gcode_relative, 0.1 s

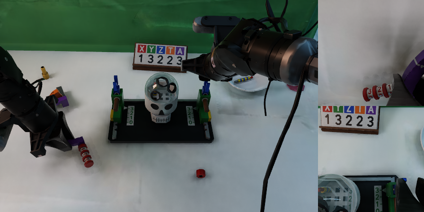R 478 -90 143, 64 2 -77, 3 -100 0, 17. L 345 226 44, 0 -35 -94, 99 10 -4, 15. Camera 17 30 537, 67 -1 -75, 1 -100 3

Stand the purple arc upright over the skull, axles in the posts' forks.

T1 G91 G1 X0.0 Y0.0 Z0.0 A0.0 B0.0 C0.0 S17.8
T2 G91 G1 X0.0 Y0.0 Z0.0 A0.0 B0.0 C0.0 S3.3
